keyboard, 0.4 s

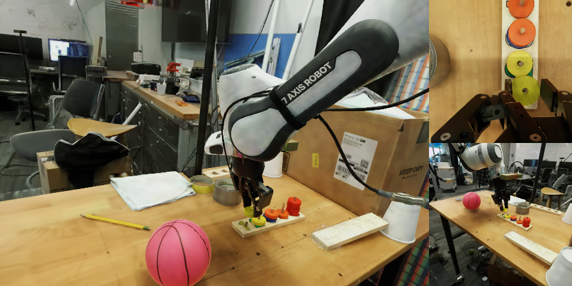R 131 342 579, 25 95 16, 52 1 -86, 35. Camera 406, 3 30 95, 99 -10 0

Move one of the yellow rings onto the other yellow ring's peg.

> d15 f1 w8 x9
